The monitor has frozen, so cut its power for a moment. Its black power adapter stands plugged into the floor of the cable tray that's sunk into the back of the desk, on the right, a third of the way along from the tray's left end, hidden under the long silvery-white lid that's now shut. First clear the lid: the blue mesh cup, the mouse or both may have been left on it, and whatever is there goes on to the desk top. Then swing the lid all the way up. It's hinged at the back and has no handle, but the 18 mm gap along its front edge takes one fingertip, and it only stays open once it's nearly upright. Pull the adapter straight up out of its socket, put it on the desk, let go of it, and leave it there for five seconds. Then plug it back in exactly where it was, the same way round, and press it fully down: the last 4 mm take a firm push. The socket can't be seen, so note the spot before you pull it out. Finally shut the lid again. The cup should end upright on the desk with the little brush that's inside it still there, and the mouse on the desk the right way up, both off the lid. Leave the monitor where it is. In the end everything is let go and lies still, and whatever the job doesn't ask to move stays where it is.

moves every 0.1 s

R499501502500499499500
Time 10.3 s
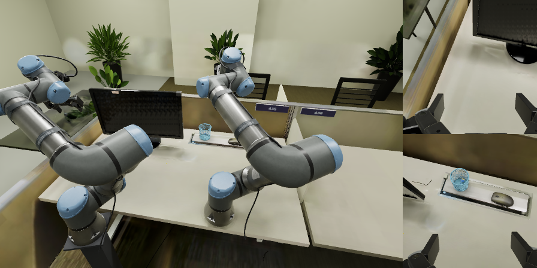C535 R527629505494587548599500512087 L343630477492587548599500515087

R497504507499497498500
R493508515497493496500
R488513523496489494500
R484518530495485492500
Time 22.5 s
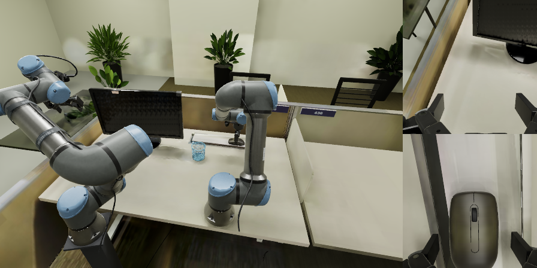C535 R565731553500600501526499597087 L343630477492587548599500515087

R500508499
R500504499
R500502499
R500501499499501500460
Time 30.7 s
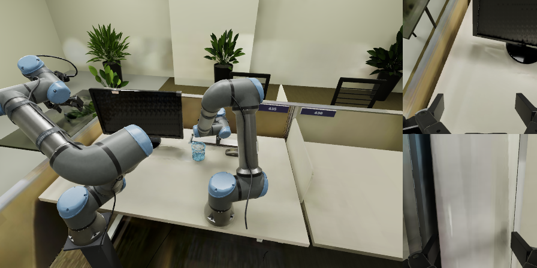C535 R534736561506595532516468593087 L343630477492587548599500515087

R500508503
R500506503
R500504503
R500498502
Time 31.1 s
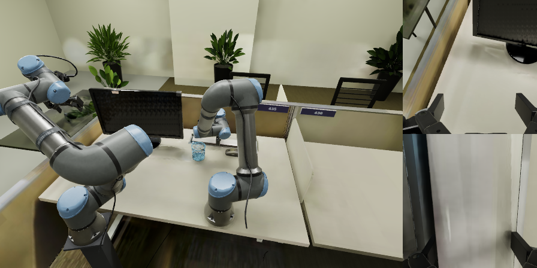C535 R534738562506595532516468593087 L343630477492587548599500515087

R500494502
R500488501502500500500
R500484502504500500500
R501479502507500499500
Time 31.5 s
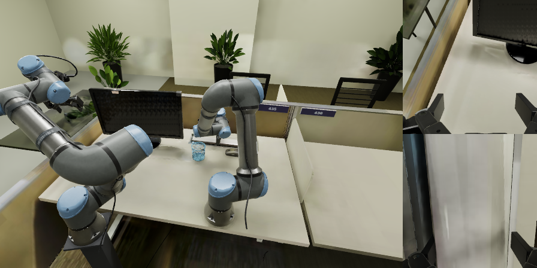C535 R534735563506594534516465592087 L343630477492587548599500515087

R501478503508500499500
R501476504509500499500
R501477505509500499500
R501477507509500498500
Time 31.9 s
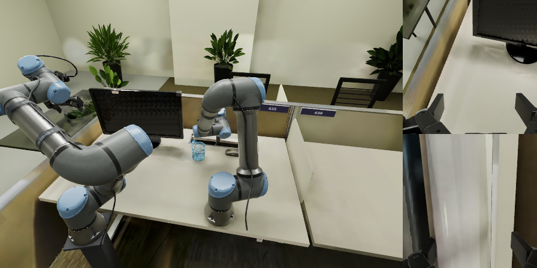C535 R535727564507590544516456588087 L343630477492587548599500515087

R501478509508500498500
R502478511506500499500
R502479512504500500500
R502480514
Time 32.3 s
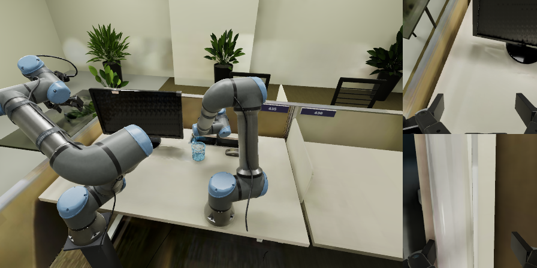C535 R535720568508586550515449585087 L343630477492587548599500515087

R502482514
R502483511501500500485
R501483508501500500485
R501485505501500500468
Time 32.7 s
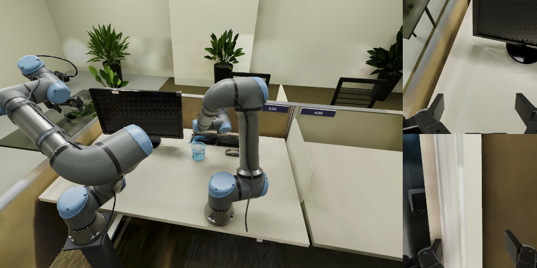C535 R536714571508586551515449585073 L343630477492587548599500515087

R501487506500500500480
R502491506499500500466
R501492508498500500480
R502494511498500500478
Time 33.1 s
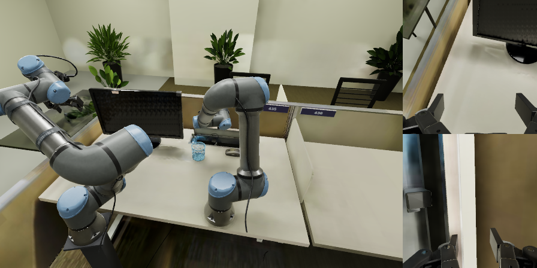C535 R536711574508587549515450585040 L343630477492587548599500515087

R502496514497500501492
R503498514496500501493
R502499513496500501500
R502500512497500500500
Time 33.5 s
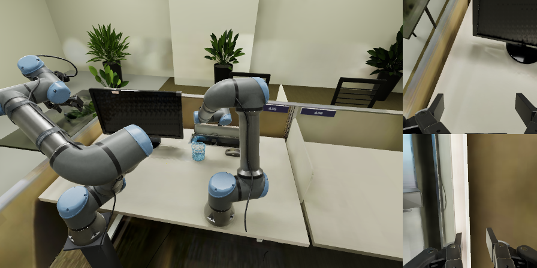C535 R537710579508589545516454587032 L343630477492587548599500515087

R502501511497500500500
R502500510497500500500
R502500509497500501500
R501494503
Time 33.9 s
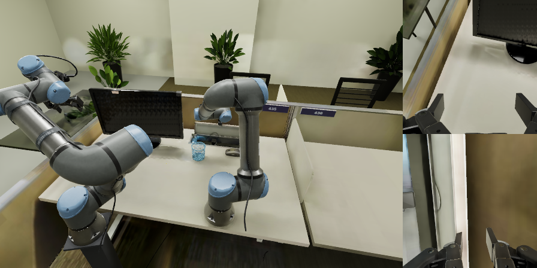C535 R538710582507590542516457589032 L343630477492587548599500515087

R500490497
R496475483498500500511
R493465473497500500511
R491458467496500501522
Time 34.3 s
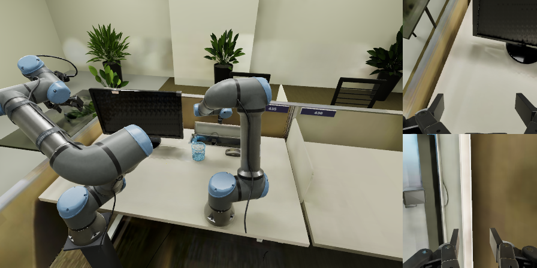C535 R536701576507591540516460590042 L343630477492587548599500515087

R490460469496500501513
R493475481497500501511
R496489491
hold
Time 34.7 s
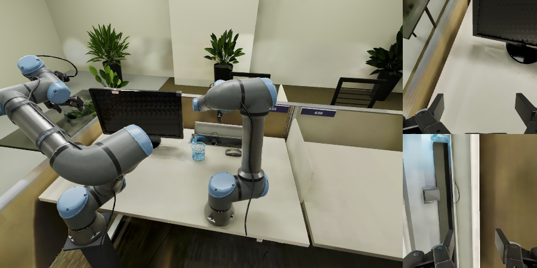C535 R534693570506593537516463591053 L343630477492587548599500515087

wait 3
R499503500500503501500
R498506499500506503500
R497510499499511504500
R497513498499513506500
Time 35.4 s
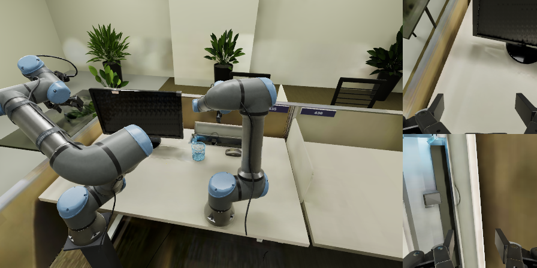C535 R534694570506593537523463590053 L343630477492587548599500515087

R496516498498517507500
R495517498499519508500
R495520497498522508500
R494522496498523508500
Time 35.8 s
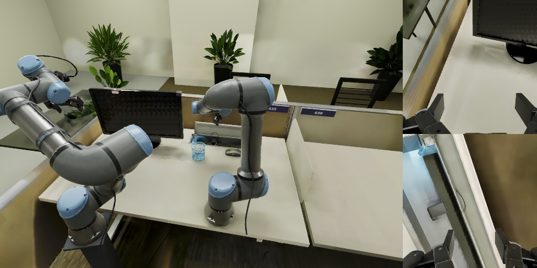C535 R532701569505594533550469581053 L343630477492587548599500515087

R494524496497525509500
R493524495497526509500
R493525495497528510500
R493525494498528509500
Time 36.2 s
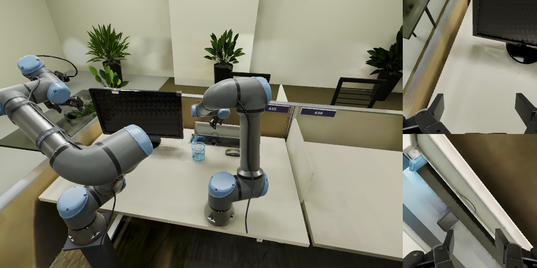C535 R530709567504596528577479560053 L343630477492587548599500515087

R493526494498529509500
R493525494497528508500
R493524494497528508500
R494523494497527507500
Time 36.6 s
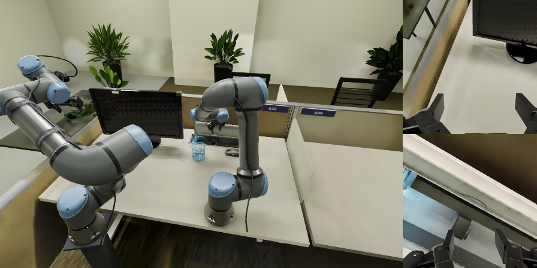C535 R527718565504597524595489530053 L343630477492587548599500515087

R494521494498526506500
R494521494497524506500
R494519493497522505500
R495517494498520505500
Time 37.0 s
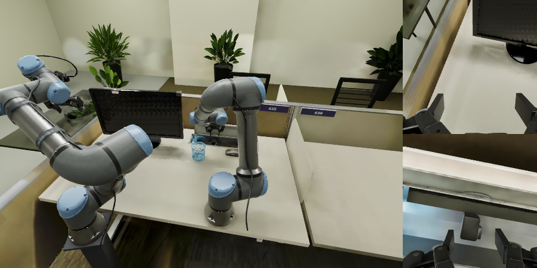C535 R525725563503598520600497500053 L343630477492587548599500515087

R497514495498517503500
R497512496499514503500
R498509497498510502500
R498505498499506501500
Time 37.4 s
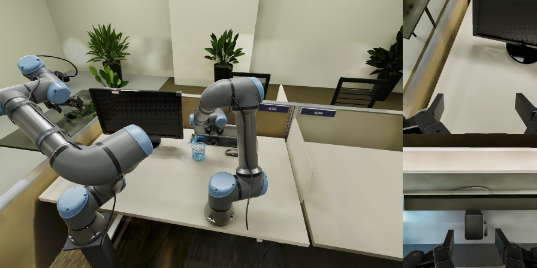C535 R524729562503598518599500484053 L343630477492587548599500515087

R500503499
hold
hold
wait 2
R500504501
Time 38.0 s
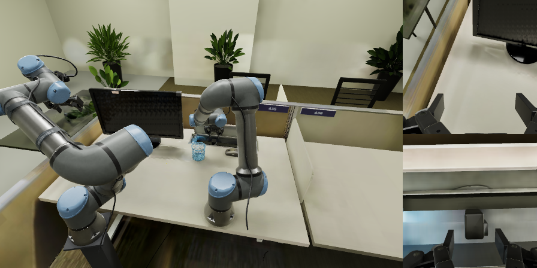C535 R524729562503598517598500483053 L343630477492587548599500515087

R501507502
R501511503
R501512503
R501513503
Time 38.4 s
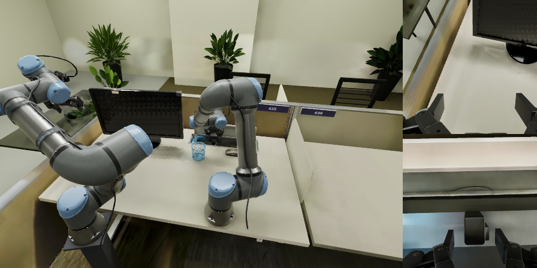C535 R524733562503598517598500483053 L343630477492587548599500515087

R501512502
R501510501
R500508500
R500507499
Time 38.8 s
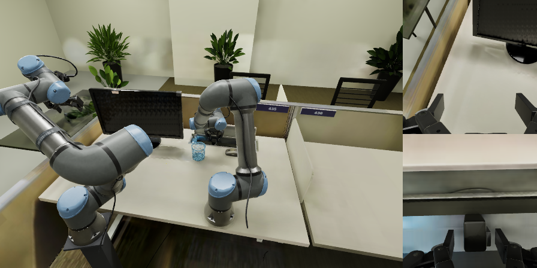C535 R525736563503598517598500483053 L343630477492587548599500515087

R500506499
R500503500
R500502500
R500501499500500500460
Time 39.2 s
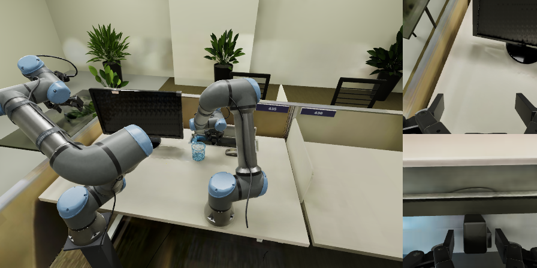C535 R525737563503598517598500483053 L343630477492587548599500515087

R500501499500500500460
R500501500500500500460
R500500500500500500461
R500501500500500500470
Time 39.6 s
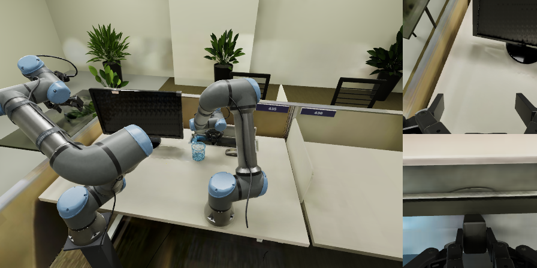C535 R525738563504598517598499483030 L343630477492587548599500515087

R500501500500500500470
R500498500500500500470
R500496500
R500492500
R500488500
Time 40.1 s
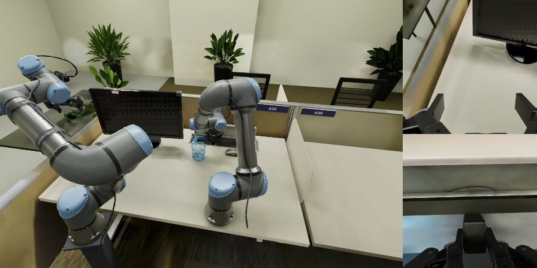C535 R525737563504599517598499483030 L343630477492587548599500515087

R499481501
R499477501
R499466501
R500459500
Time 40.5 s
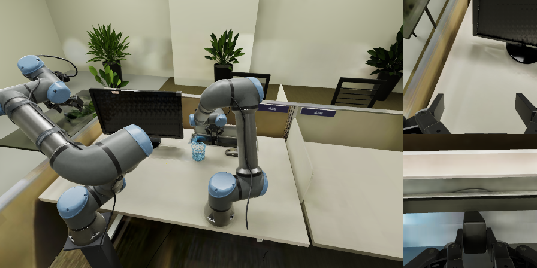C535 R525728563504599517598499483030 L343630477492587548599500515087

R499453497
R499453494
R497458490
R497463487
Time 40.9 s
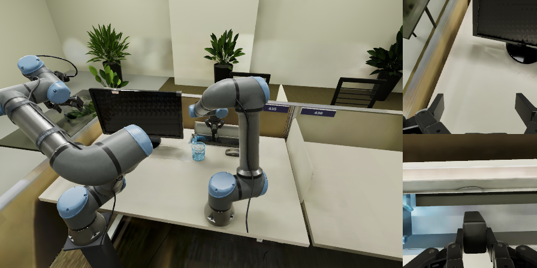C535 R524712560504599517598499483030 L343630477492587548599500515087

R497479491
R499491495
hold
hold
R496502485
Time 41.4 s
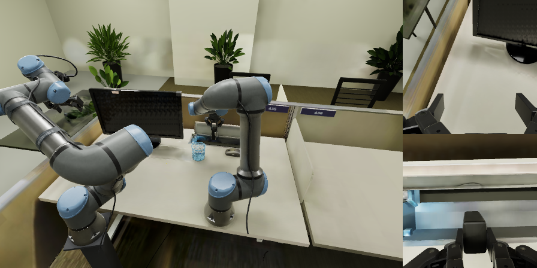C535 R524708558504598517598499483030 L343630477492587548599500515087

R489506451
R485511420
R488511425
R495507459
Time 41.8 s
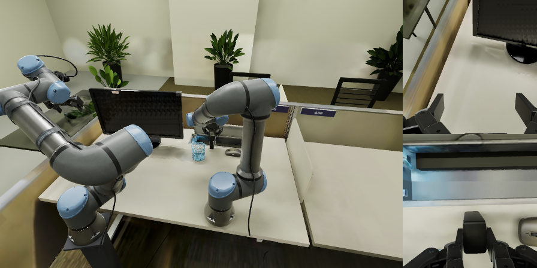C535 R520712535504599517598499483030 L343630477492587548599500515087

R499501489
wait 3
R500501500
R500502500
R500503500
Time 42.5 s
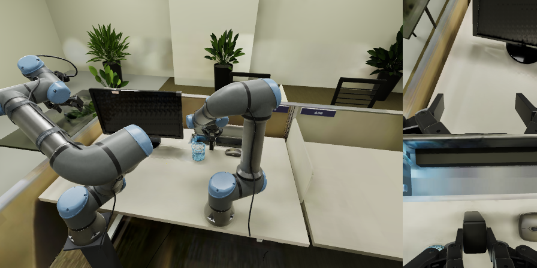C535 R519712534503598517598500483030 L343630477492587548599500515087

R500504500
R500504500
R500504500
R500503500
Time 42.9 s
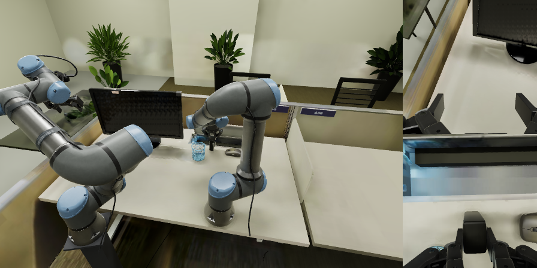C535 R519713534503598517598500483030 L343630477492587548599500515087

R500503500
R500503500
R500503499
R500503499
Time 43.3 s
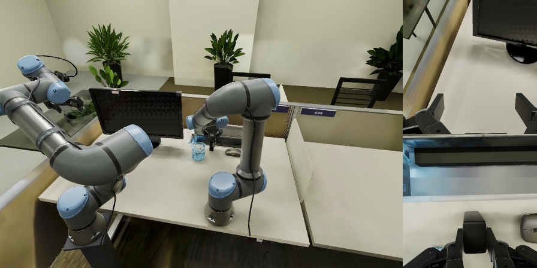C535 R519714534503598517598500483030 L343630477492587548599500515087

R500503499
R500504500
R500503500
R500502500500500500530
